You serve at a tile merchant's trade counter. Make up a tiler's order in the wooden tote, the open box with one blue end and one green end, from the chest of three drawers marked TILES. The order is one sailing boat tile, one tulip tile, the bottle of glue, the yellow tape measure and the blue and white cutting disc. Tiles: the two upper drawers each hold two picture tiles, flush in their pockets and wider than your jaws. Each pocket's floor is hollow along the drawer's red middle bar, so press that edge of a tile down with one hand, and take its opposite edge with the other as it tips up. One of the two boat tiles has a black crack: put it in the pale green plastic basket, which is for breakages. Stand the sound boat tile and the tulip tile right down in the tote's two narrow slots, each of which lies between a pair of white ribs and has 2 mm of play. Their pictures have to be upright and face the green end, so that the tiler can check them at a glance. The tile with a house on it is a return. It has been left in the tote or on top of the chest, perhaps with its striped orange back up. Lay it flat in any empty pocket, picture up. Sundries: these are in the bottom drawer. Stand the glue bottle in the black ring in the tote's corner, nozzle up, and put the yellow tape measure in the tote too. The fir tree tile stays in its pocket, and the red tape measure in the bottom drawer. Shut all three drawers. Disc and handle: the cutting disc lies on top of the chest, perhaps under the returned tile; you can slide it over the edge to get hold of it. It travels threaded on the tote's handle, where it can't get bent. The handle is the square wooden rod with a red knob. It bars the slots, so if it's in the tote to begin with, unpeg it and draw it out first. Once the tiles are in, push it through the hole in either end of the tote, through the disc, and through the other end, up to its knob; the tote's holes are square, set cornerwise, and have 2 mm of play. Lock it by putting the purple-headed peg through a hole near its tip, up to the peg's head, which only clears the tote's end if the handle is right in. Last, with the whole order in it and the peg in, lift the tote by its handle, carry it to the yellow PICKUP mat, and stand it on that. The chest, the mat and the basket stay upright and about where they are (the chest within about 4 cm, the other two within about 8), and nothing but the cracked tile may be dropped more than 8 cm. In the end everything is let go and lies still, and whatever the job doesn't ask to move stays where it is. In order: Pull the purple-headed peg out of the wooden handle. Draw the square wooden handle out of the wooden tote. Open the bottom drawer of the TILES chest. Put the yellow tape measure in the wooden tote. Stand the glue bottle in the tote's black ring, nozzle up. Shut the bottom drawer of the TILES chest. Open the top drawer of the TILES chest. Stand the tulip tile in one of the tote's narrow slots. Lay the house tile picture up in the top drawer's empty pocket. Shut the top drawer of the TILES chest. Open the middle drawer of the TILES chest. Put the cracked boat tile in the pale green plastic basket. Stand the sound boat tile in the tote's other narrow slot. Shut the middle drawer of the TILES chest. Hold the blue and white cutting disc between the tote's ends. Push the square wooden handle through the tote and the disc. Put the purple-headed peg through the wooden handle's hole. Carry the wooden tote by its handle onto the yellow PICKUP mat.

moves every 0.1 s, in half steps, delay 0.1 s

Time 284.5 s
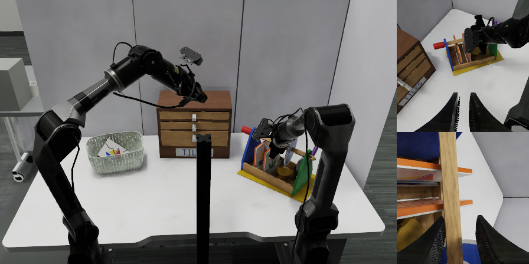C533 R573686516519564575548428550031 L503618470561567543554504416009

R508526487491504499500
R506526487491502499500
R505522490493500498500
R502518493495500497500
R493496479
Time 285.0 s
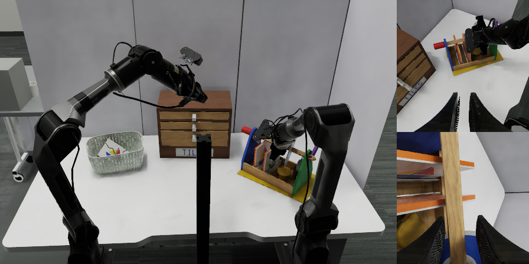C533 R574687515521565573549429550031 L503618470561567543554504416009

R488472464
R484456453498498501500
R481446449
R478446448
R478446448
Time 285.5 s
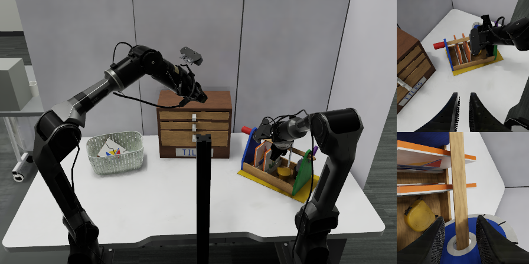C533 R573682507522566571549429551031 L503618470561567543554504416009

R484462465
R490478482
R492490494
R493492498
R494492500503496503500
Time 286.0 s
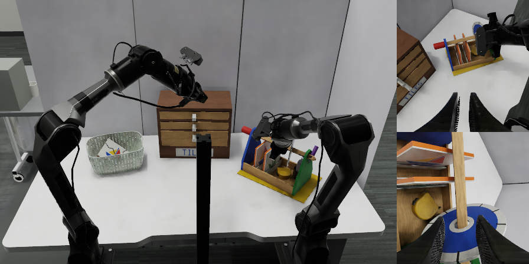C533 R572677502523567571549429551031 L503618470561567543554504416009

R494490500503496503500
R492492501
R494496502
R496498501
R496498501
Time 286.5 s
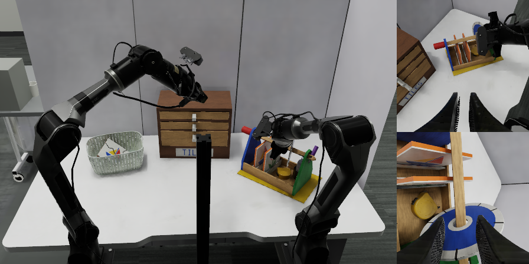C533 R572676502522566571549429551031 L503618470561567543554504416009

hold
hold
hold
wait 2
R489478491
R477456481
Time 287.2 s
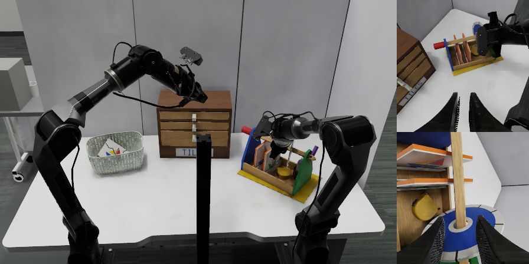C533 R571676502521566572549429551031 L503618470561567543554504416009

R468438473
R473430469
R485452480
R496476489
R501492496
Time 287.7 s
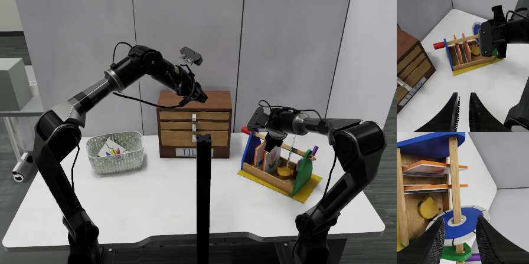C533 R565666497520566572549429551031 L503618470561567543554504416009

R502496499
R501494502
R501494502
R501494502
hold
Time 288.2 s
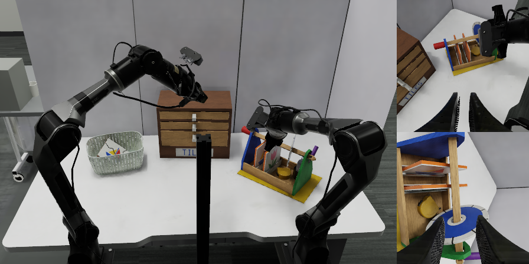C533 R565665497520566572549429551031 L503618470561567543554504416009

hold
hold
hold
hold
hold
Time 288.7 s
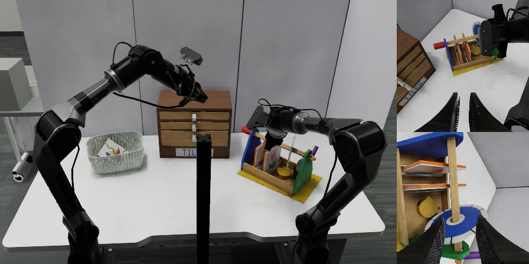C533 R565665497521566572549429551031 L503618470561567543554504416009

hold
hold
hold
hold
hold
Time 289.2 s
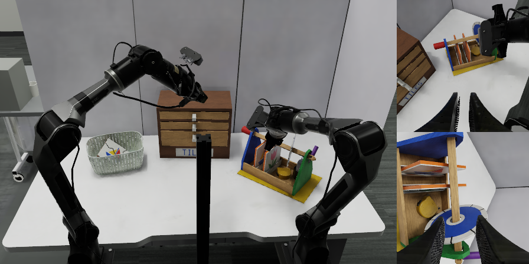C533 R565665497521566572549429551031 L503618470561567543554504416009

hold
hold
hold
hold
hold
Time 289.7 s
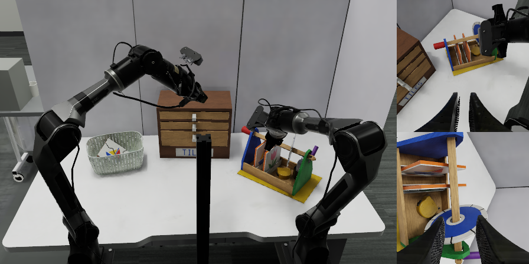C533 R565665497521566572549429551031 L503618470561567543554504416009

done
